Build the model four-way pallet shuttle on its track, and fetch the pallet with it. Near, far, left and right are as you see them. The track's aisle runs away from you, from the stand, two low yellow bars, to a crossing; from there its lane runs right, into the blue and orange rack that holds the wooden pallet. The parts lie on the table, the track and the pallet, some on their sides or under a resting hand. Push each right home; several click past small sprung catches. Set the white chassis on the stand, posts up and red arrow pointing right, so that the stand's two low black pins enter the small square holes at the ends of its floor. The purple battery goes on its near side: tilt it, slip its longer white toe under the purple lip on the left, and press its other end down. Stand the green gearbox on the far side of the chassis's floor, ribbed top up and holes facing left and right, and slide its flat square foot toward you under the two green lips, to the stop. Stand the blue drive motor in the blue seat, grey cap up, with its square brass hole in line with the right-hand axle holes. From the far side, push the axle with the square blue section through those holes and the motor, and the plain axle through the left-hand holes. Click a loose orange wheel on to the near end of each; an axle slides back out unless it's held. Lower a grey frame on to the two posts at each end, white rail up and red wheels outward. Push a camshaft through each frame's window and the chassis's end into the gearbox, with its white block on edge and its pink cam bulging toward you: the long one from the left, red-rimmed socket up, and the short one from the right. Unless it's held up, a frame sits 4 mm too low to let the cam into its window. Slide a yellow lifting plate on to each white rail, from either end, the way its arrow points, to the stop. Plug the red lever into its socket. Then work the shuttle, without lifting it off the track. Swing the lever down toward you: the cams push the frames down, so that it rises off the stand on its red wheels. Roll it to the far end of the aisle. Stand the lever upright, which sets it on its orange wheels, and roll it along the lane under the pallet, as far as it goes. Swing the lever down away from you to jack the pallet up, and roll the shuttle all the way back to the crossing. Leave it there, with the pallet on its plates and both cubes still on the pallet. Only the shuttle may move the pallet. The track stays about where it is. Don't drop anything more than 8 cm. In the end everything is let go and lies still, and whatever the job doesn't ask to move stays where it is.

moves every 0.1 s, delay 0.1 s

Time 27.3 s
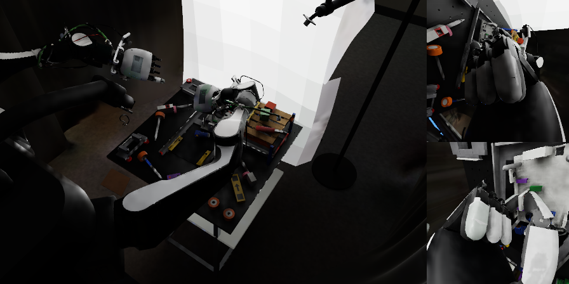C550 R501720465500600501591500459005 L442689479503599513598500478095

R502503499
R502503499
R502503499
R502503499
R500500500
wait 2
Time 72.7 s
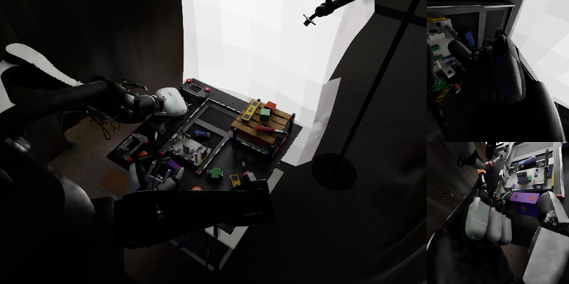C550 R470712403563550559572491431041 L462704435514596477579503561023

R509494525496492495490 L504496502495509499515
R512492524497494494490 L505497504495509498523
R510495527495492494490 L505498503494514499520
R508494529495491494490 L507500503492516499528
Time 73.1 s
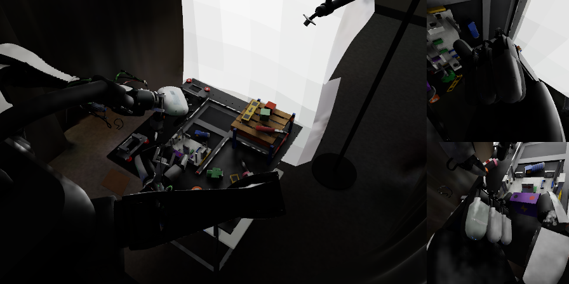C550 R471710413558551564579482442041 L464704434508595468589507544041

R511494526496493494490 L508501504492514498523
R509497515497497496490 L507503504492512498527
R505499506 L507503502492512498521
R502501501 L506504501492509498522
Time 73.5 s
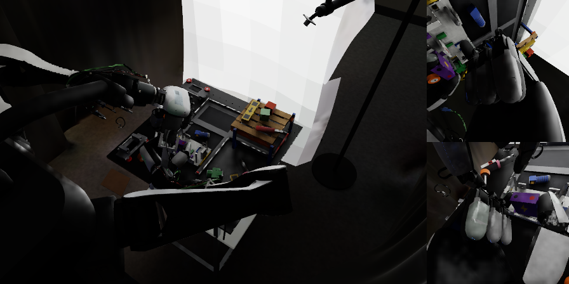C550 R474708420558549565581476446041 L466705435499592461597510522065

L506504501493507498517
L506504501494507499513
L505505499493506500509
L505506498493506500507
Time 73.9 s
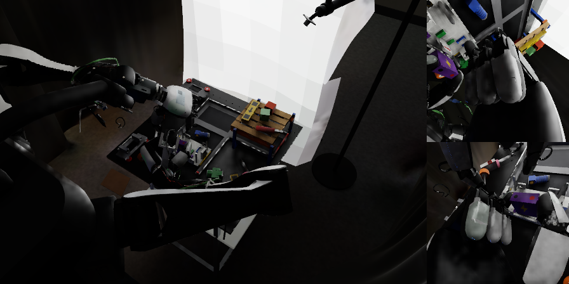C550 R474708420558549565581476447041 L468706435495590456599510509077

L505507498493506500506
L505508498493506500505
L505509499494507500505
L505512499493510500500
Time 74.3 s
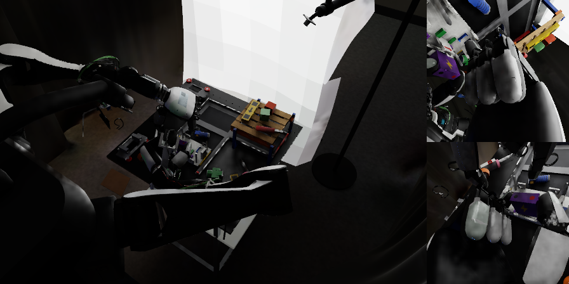C550 R474708420557550565581476447041 L470709436490587452599510497079

L505513498492510501500
L504509498493506501500
L504508498495505500500
L503508499496505500500
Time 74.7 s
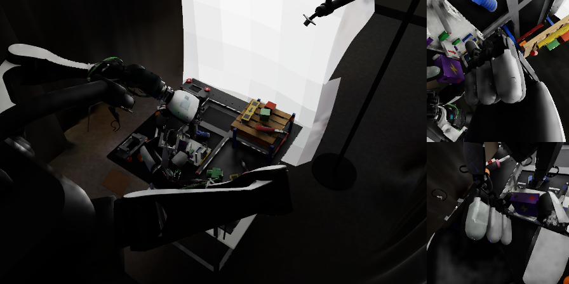C550 R474708420557550565581476447041 L472713435484584448598509484080

L502509500497505501500
L503508500497505501500
L503508500497505500500
L503508500497505500500
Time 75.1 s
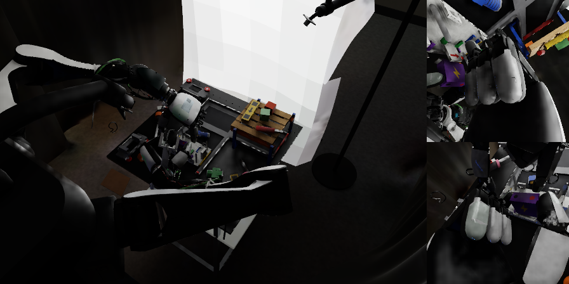C550 R474708420557550565581476447041 L472716435480582447597509477080

L502505500498503501500
L502502500
hold
hold
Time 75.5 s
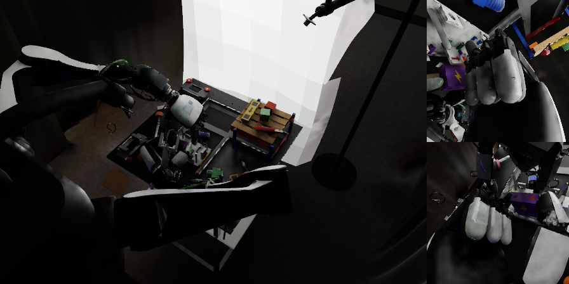C550 R474708420557550565581476447041 L473718435477581446596509474080

hold
hold
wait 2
R501503501
R501505502
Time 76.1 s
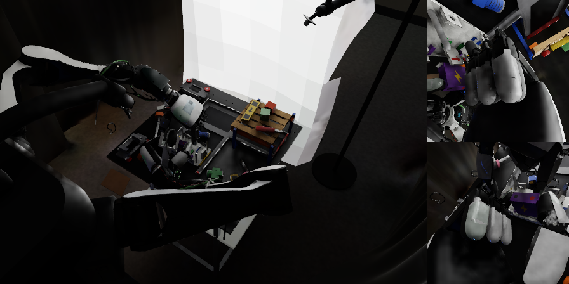C550 R474708420557549565581476447041 L473718435477581446596509474080

R502507503
R501507503
R500508502
R500509501
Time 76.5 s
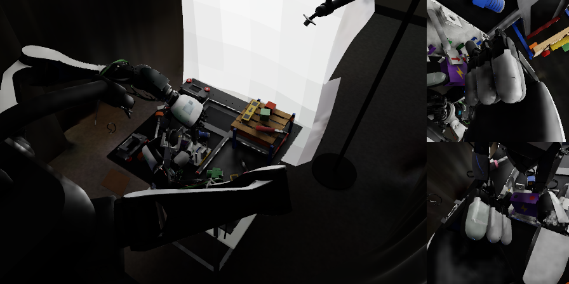C550 R475710422558549565581476447041 L473718435477581446596509474080

R499506500
R499503500
hold
hold
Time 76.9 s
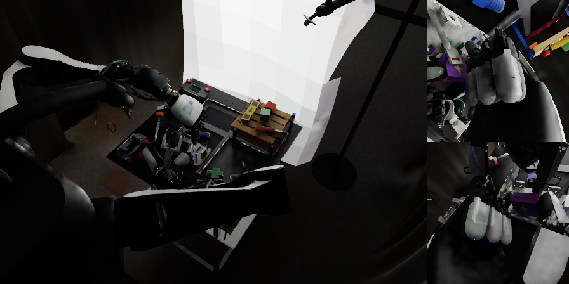C550 R475712422557549565581476447041 L473718435477581446596509474080

R498501499
R498501499
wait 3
R500503500
R501505499
R501506500
R500506500
R500505500
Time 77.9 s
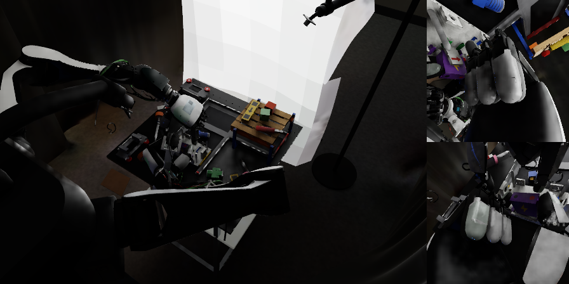C550 R475714422557549565581476447041 L473718435477581446596509474080

R499504500
R498502501500499501490
R496502502500499502490
R496501502501500502490
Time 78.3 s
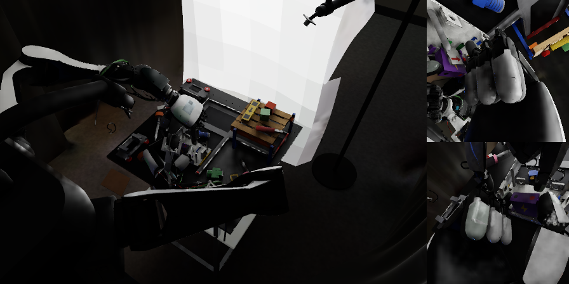C550 R475714422557549566582477447041 L473718435477581446596509474080

R496501502
R500500500
R500500500500500500490
hold
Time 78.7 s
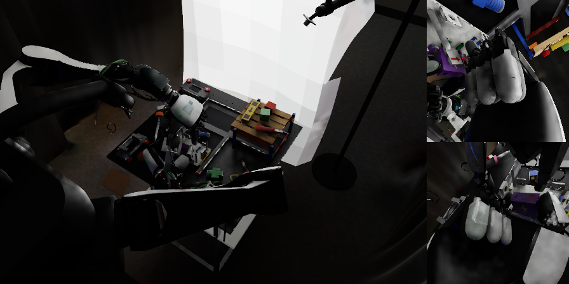C550 R475714422557549566581478446041 L473718435477581446596509474080

hold
R497501501
R495501501500499502490
R497502501502499505490
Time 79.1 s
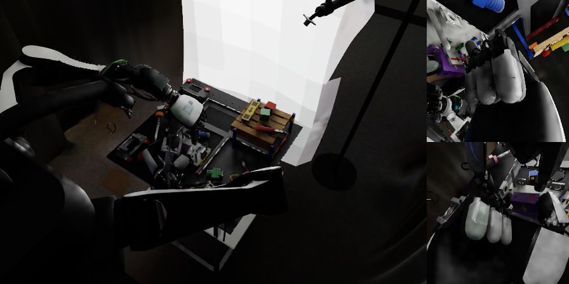C550 R475714422557549566581479446041 L473718435477581446596509474080

R498502500504499507490
R499503500505499508490
R500504499505499508490
R501505498505499507490
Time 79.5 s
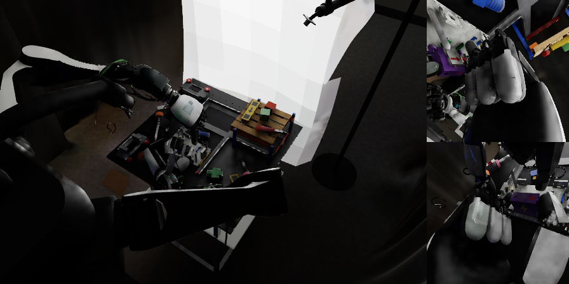C550 R475715422551551569583492445041 L473718435477581446596509474080

R502504498505499507490
R501504499505499506490
R501505499504499505490
R500504499
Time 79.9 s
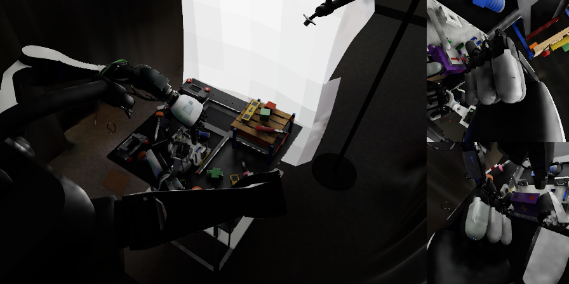C550 R476715421546550574584503446041 L473718435477581446596509474080

R499505499
R499504500
R499504500
R499505500
R499505500
R499504500
R499505500
R499503499497500499490
R499501499497500497490
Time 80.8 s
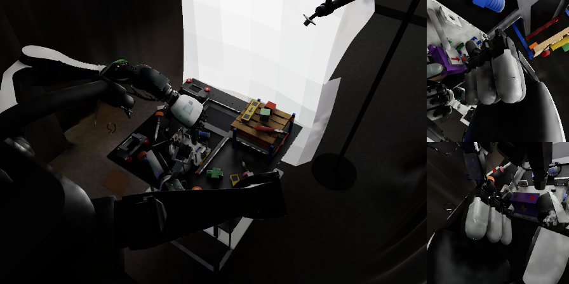C550 R476715421546549574584503446041 L473718435477581446596509474080

R499502499497500498515
R500502499498500500515
R500502499499500500513
R500501499499500500508
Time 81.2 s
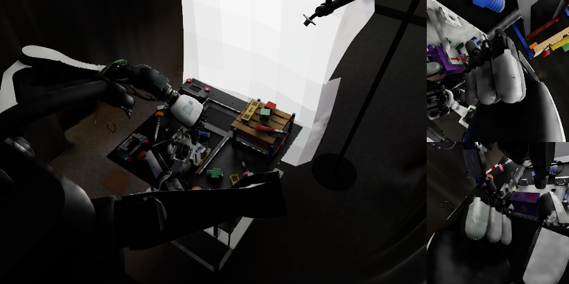C550 R475716421547550573584501446044 L473718435477581446596509474080

R501501500499500500506
R501501500499500500505
R501501500500500500505
R501500499500500500505
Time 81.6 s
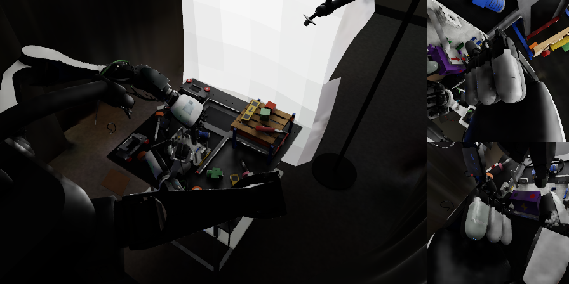C550 R475716421547550573584501446045 L473718435477581446596509474080

R499494496500500500505
R496487492499500500505
R495483490499500500505
R495482489500500501505
R499490493
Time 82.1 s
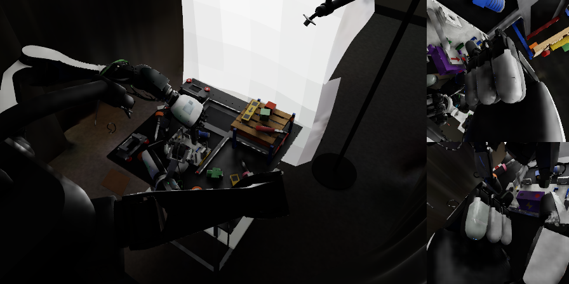C550 R473711418546551573584501446046 L473718435477581446596509474080

R501496497
R503500500
R503500500
R502500500
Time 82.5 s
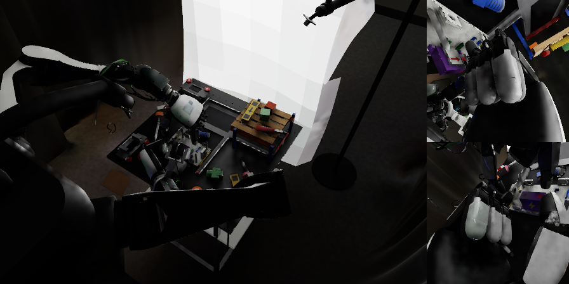C550 R473710417546551573584501446046 L473718435477581446596509474080

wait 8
R502495499503496493500
R504490498506492487500
R506489497507490484500
R508490497507491483500
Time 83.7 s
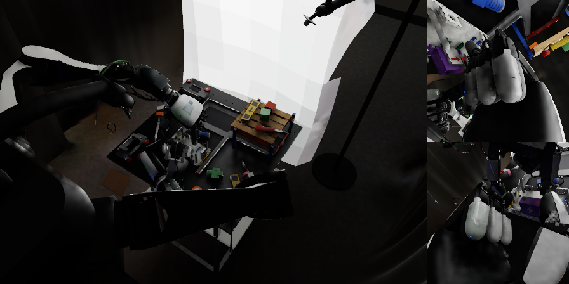C550 R473706417545540580588493453046 L473718435477581446596509474080

R508491498507492482500
R508492498506492481500
R507493497505492482500
R508494497505492482500
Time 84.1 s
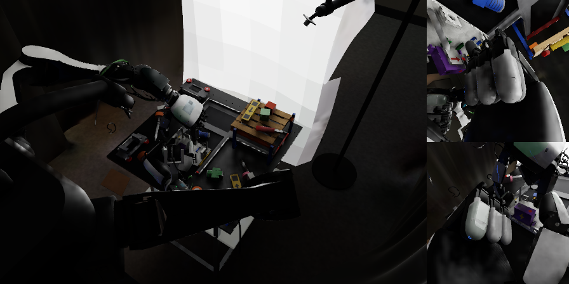C550 R475702416543521588589475462046 L473718435477581446596509474080

R508494498506493481500
R508494498506493481500
R508495498506493482500
R507495498506492482500
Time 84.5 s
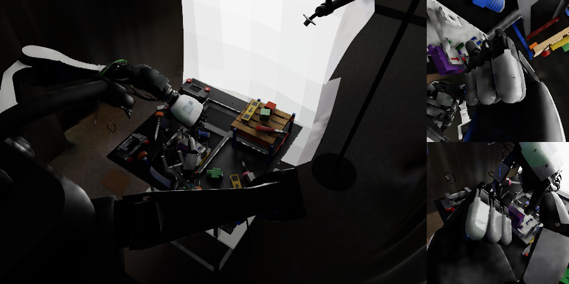C550 R476699415536503593584457468046 L473718435477581446596509474080

R508496498506493482500
R507495498506493481500
R507496498506493481500
R507495498506493482500
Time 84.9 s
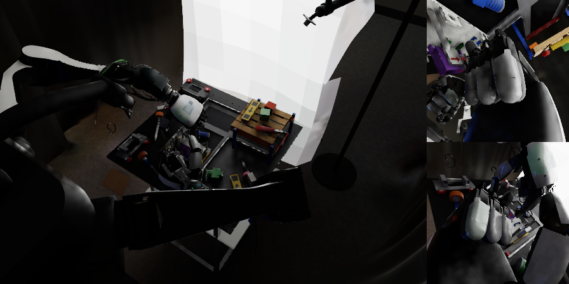C550 R478698413525487596574439472046 L473718435477581446596509474080

R508496499506493482500
R508495499506493482500
R508496499506493481500
R507496498507493481500
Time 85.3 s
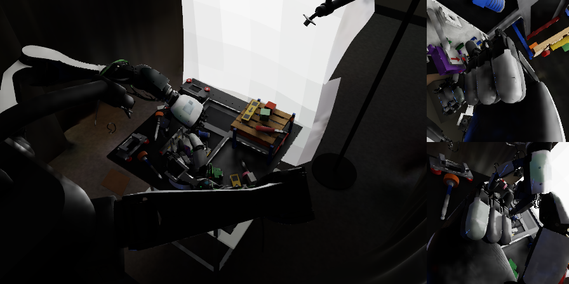C550 R479696413510475596560425474046 L473718435477581446596509474080

R508496498506493482500
R508496499506493482500
R507496499507493481500
R508497499507493482500
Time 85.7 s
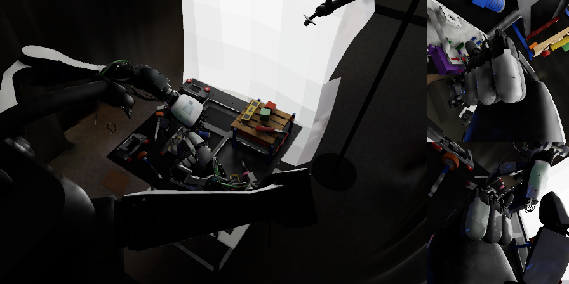C550 R481695412492465593542414472046 L473718435477581446596509474080

R508498499506493482500
R507498498506493481500
R508497498506493482500
R508497499506493483500
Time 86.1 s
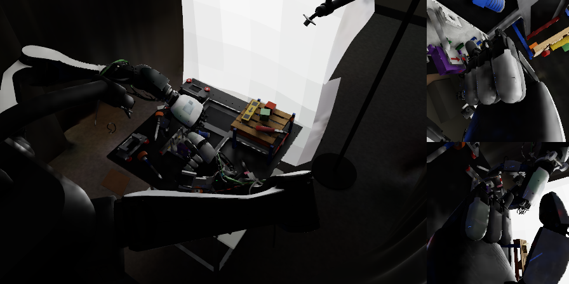C550 R483694411473462589524408468046 L473718435477581446596509474080

R507498499507493482500
R507498499507493481500
R508499499506493482500
R507499498507493482500
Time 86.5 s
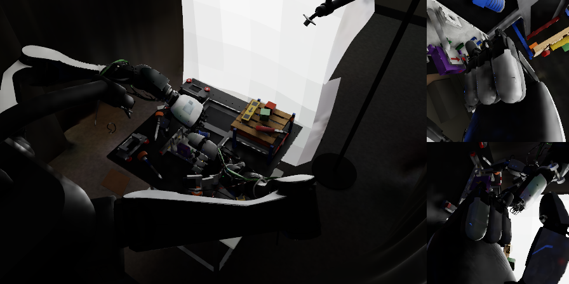C550 R484694410455463581505408461046 L473718435477581446596509474080

R507500498507493482500
R508499500506494483500
R505498500504496489500
R503499500501499496500
